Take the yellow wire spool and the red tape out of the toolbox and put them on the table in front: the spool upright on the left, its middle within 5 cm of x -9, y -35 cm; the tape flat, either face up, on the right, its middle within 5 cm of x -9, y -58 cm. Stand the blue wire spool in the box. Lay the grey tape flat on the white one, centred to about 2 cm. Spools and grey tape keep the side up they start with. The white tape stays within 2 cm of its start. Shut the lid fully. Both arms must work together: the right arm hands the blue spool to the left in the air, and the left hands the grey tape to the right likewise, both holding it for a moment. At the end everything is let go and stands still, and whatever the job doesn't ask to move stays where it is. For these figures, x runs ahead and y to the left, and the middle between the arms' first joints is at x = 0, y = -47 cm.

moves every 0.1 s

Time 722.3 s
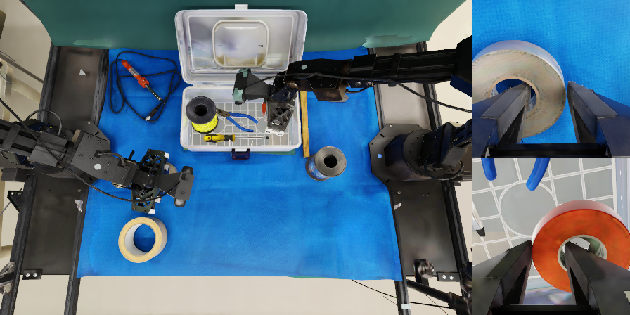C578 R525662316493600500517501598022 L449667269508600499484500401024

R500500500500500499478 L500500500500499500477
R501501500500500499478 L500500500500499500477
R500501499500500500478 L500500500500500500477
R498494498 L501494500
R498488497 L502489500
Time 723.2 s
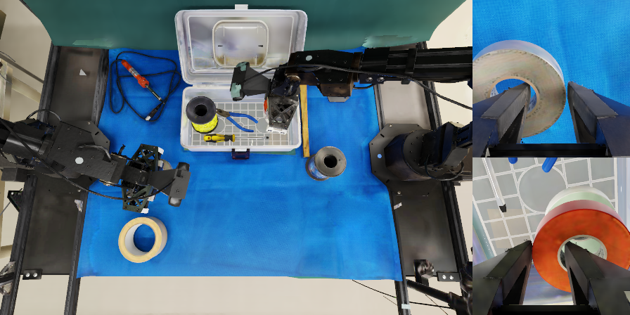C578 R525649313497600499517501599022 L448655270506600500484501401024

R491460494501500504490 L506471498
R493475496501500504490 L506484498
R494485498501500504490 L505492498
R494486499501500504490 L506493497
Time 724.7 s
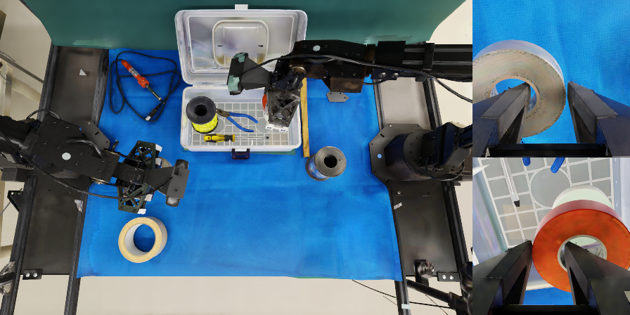C578 R523641311494600500517501599022 L450649270508600500485501401024

R504500470499496500490 L511493498508498499490
R505502472499496500490 L509495497508499499490
R508505469499495499490 L508496497509500500490
R509505466499496499490 L510494498510499500490
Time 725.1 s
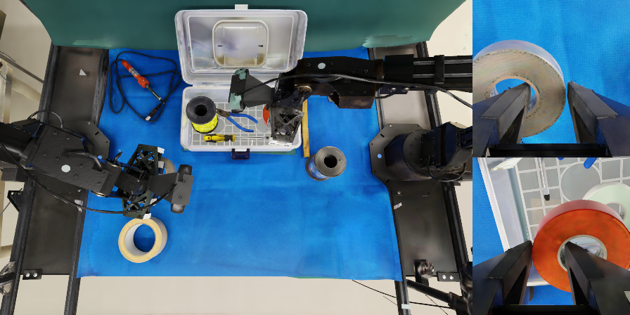C578 R524640301493600499512501599022 L454647269509599509487510401024

R510505460498495498490 L512492497511498500490
R508505467498495498490 L509495498509499500490
R509505468499496498490 L509495498510499500490
R510506466499496498490 L512493499511498499490
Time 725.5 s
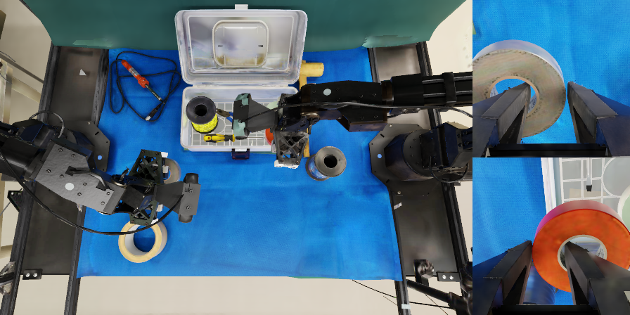C578 R525640291494600498507503600022 L457644268509598518488519403024

R510506460499495498490 L513491497512498499490
R509506468499495498490 L510493498510498499490
R509505468499495498490 L510494498510498500490
R509506467499496498490 L512493498511498499490
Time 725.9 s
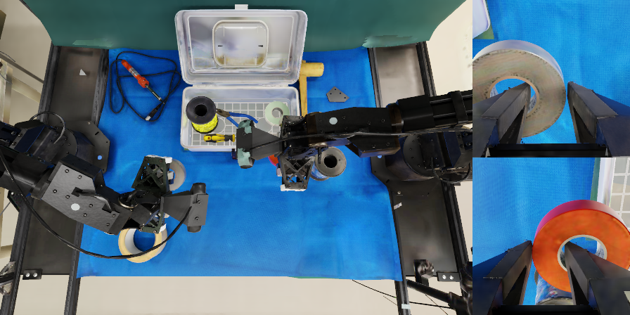C578 R527640277494600497501504600022 L461641267509595531492532406024

R511506461499495498490 L514491498513498499490
R509506468499495498490 L510493498510499499490
R509513471499495498490 L510492498511498499490
R509520471499496498490 L513490498512497499490
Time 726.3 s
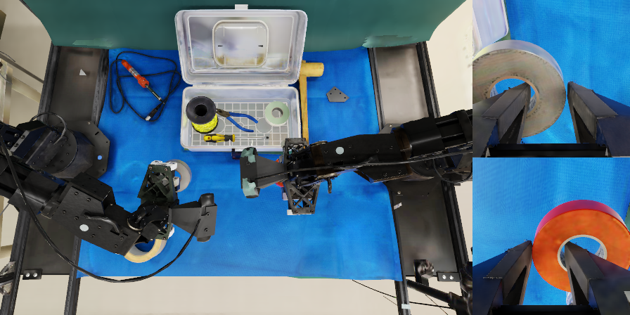C578 R529641265494600495495505600022 L466638266509590543494543410024

R509525467499495498490 L515488498514497499490
R509537476500496497490 L516488497515498498490
R508545488500498497490 L516488497515498498490
R507547497501500496490 L514488497514498498490
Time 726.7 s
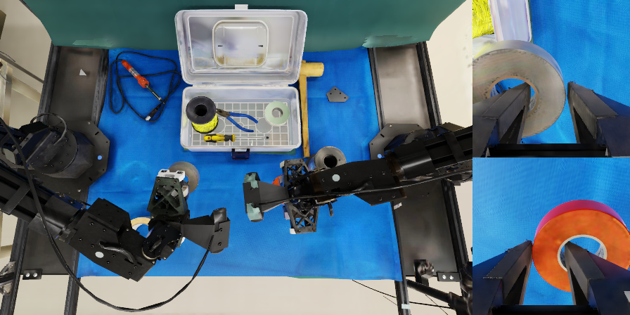C578 R531650257494600494490506599022 L471635265508582556496557418024

R505535501501501497490 L509491499510498498490
R506531503501501497490 L508492499508498498490
R506530503501501497490 L508493500507498498490
R507530503501500496490 L507493499507498498490
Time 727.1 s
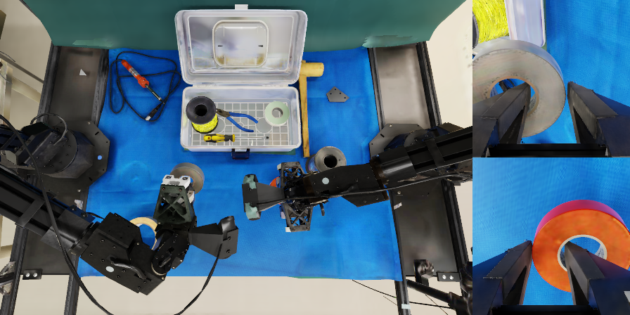C578 R530657257493600494491506599022 L474632264508577563498563423024

R507526502501500496490 L506493499507499498490
R508523502501500496490 L505494499506499498490
R508522503501500497490 L504494499505499498490
R508520502500500497490 L504495500505499498490
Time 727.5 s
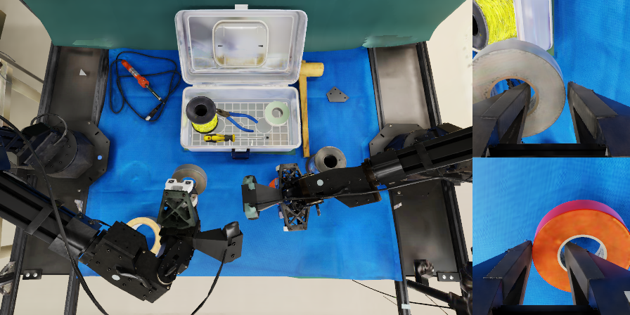C578 R530661257493600494491506599022 L475631264507574567499567426024

R508520502501500497490 L504495500505499498490
R508520503501500496490 L504495500505499498490
R508519503501499496490 L502495500504499498490
R508516503501499496490 L501495500503499498490
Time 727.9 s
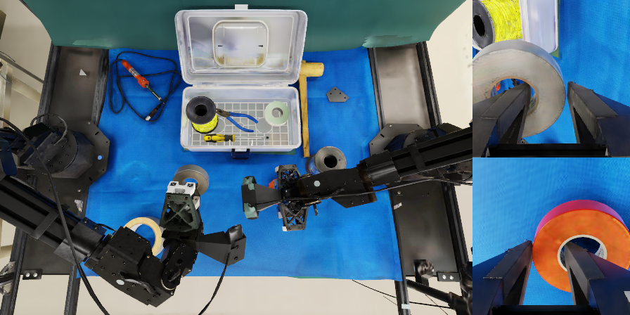C578 R530664257494600494492506599022 L477630264507571570499570428024

R508513504501500497490 L501496500
R508511503501500497517 L501497501
R508510503501500497517 L501497501
R508510503501499497515 L500497501
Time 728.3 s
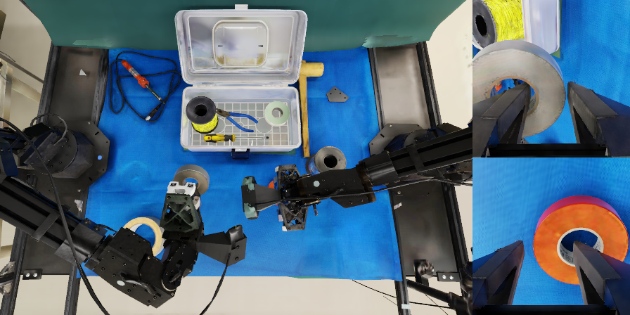C578 R530665257494600494492506599037 L477630264507571570500570429024

R508510503501499497500 L500498501
R506508502
R504506501
R502503501
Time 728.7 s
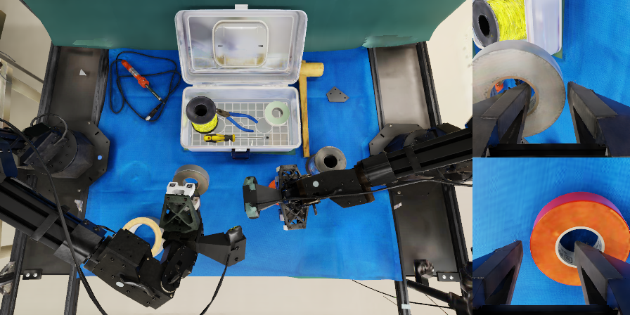C578 R532667257496600494491505599038 L477630264508570571501571430024

R502502501
hold
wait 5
R498497500
R497493500
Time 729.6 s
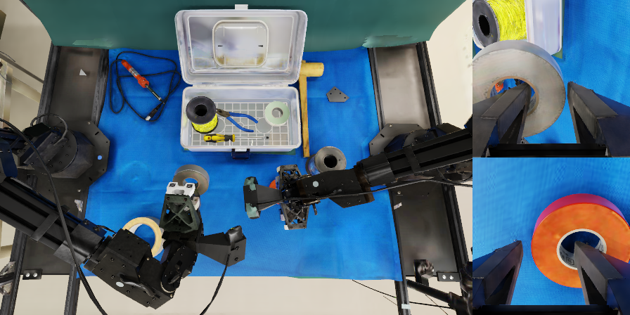C578 R533667257497600495491505599038 L477630264508570571501571430024

R495479500
R492465499
R487453500496501502500
R483449503493502503500
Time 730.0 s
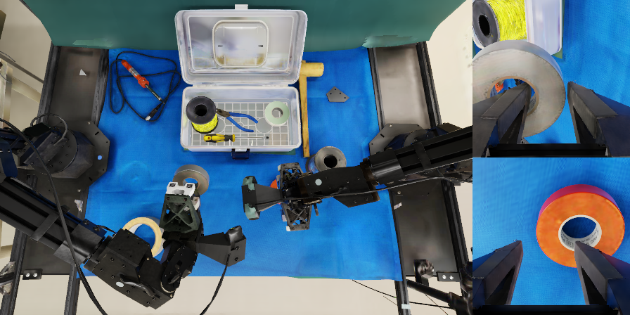C578 R532659257500600493490507599038 L477630264508570571501571430024

R482449506491502503500
R479451508488503502505
R477452508486502502505
R475452509485503502500
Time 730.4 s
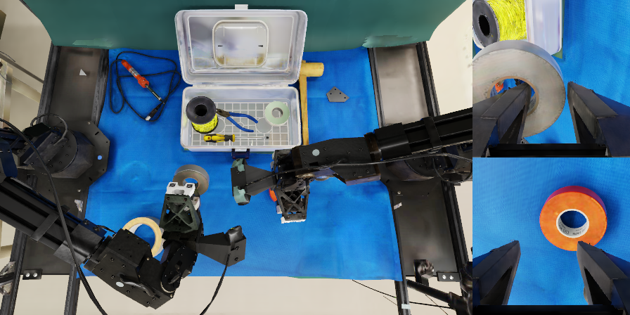C578 R527646260501598480492520598042 L477630264508570571501571430024

R482464506490502503500
R482464506490502503500
R480459505488501503500
R477454508485502502500
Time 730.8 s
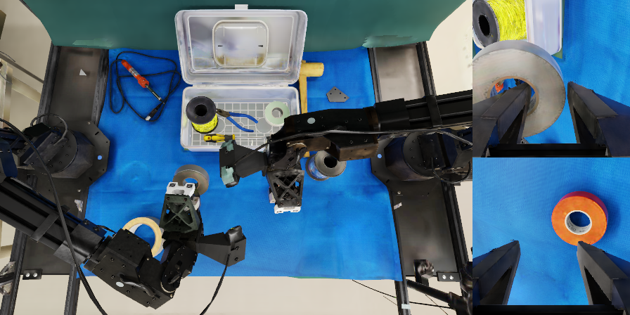C578 R522635262501595468494532594042 L477630264508570571501571430024

R482468508489502501500
R483469507490502501506 L508500499
R481465506488501501506 L516500500
R478458508485501501500 L523500499
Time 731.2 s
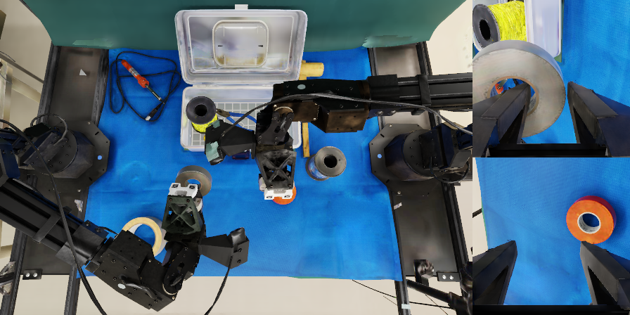C578 R516625265502589455496545589047 L479629263509570571501571429024

R484468508490502502500 L517502501
R484467507490501502500 L524503501
R482463505488500501500 L533502500
R481459507486501501500 L539503502
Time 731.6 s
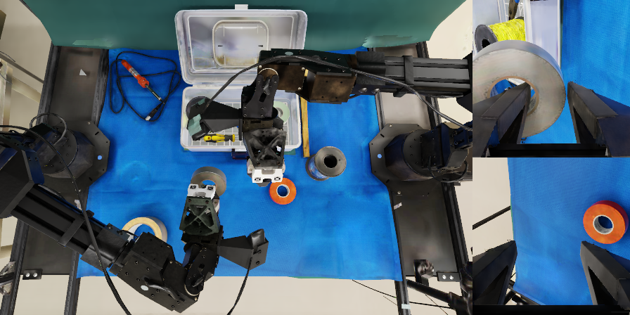C578 R511615268502583444498556583047 L488629263509570571500571429024

R485467508489502502500 L529502503
R487471506491502502500 L525501502
R488473504492501502500 L523502500
R489474503492500501500 L521502500
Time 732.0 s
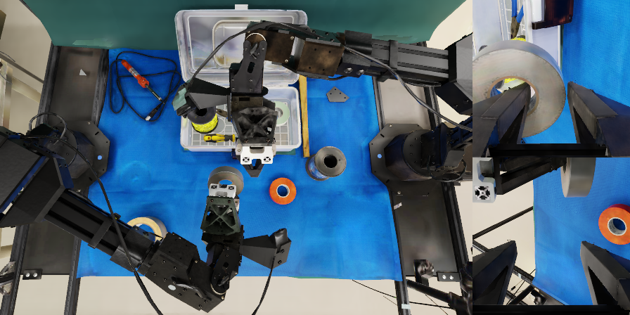C578 R507608270502577436499564577047 L496629263508570571500571430024

R490476504493501502500 L519501502
R492478504495501502500 L516501503
R494480503496501502500 L514501502
R494482502496500503500 L512501501
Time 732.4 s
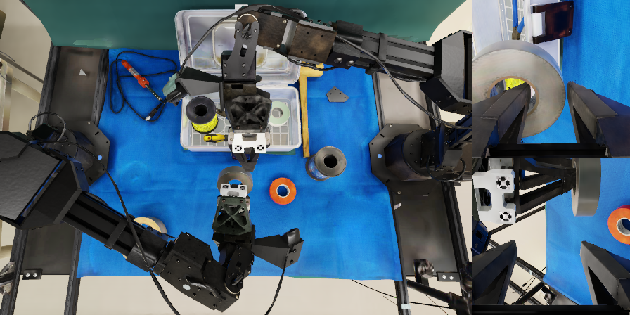C578 R505604272502574432501568574047 L500630263508570571500571430024

R495483501496500503500 L512501502
R495483502496501502500 L511501502
R495483501496501502500 L511501502
R496485501497501502500 L509500502
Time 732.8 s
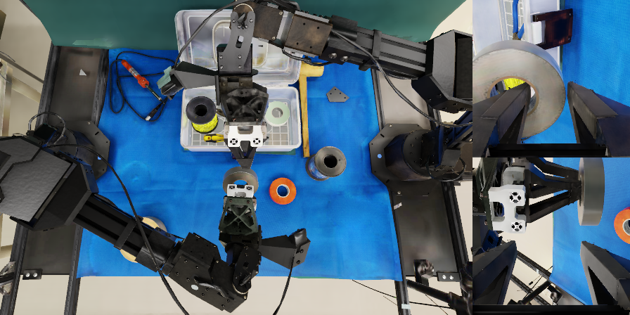C578 R504601272502571430501570571047 L503630263508570571500571430024

R497487501498500503500 L506501502
R498490500499500503500 L504500502
R499490499499500503500 L503501502
R499490499499500503500 L503501502
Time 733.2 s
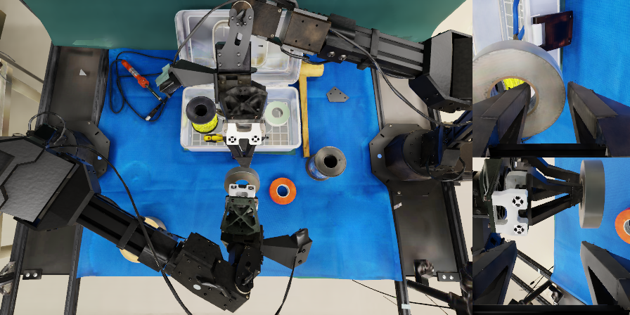C578 R503601272502571429501571571047 L504630263508570571500571430024

R499490499499500503500 L502500502
R500492500 L502501501
R500494500
R501495500
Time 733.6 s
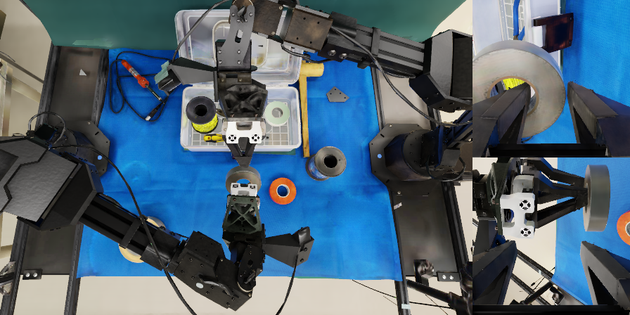C578 R503600272501570429500571570047 L504630263508570571500571430024

R501495499
R501495500
R501496499
R500497500
R500498500
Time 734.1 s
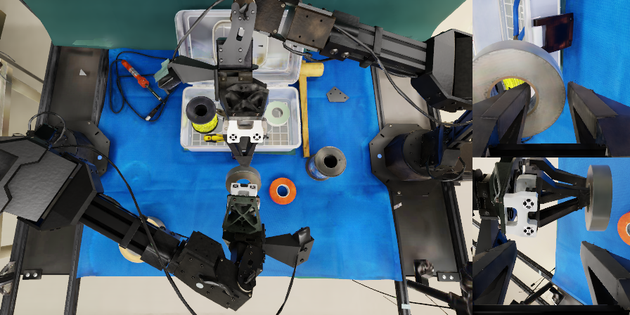C578 R503599272501570429500571570047 L504630263508570571500571430024

hold
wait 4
R500513503
R500526507502499501500
R500540507503499500500
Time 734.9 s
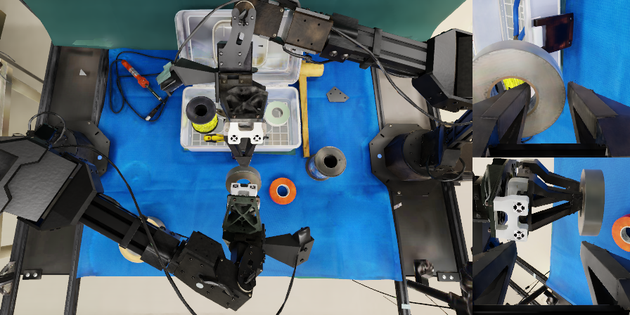C578 R502603273500571429498571571047 L504630263508570571500571430024

R500543506504500499500
R501539503503500499500
R502528502
R503521496
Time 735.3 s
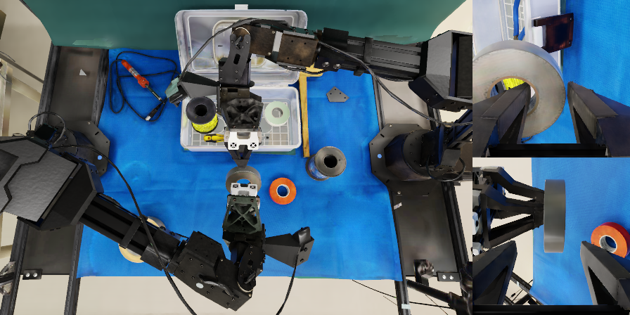C578 R502614275499573431498569573047 L504630263508570571500571430024

R503518492
R502516489
R503515488
R503512489
